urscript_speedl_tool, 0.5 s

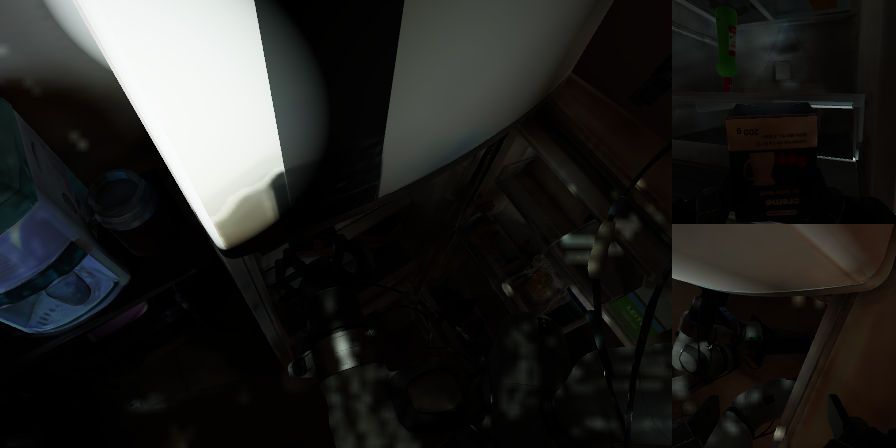R 405 407 415, -56 75 -34, 48 63 61, 89. L -40 573 308, -28 6 96, -96 0 -28, 64. Camera 906, 0 87 49, 100 0 0

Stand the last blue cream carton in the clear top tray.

speedl(in_tool([0.000, 0.000, 0.000, 0.00, 0.00, 0.00]), a=5) # right
rq_move(0) # right
speedl(in_tool([0.000, 0.001, 0.000, 0.00, 0.00, 0.00]), a=5) # left
rq_move(180) # left
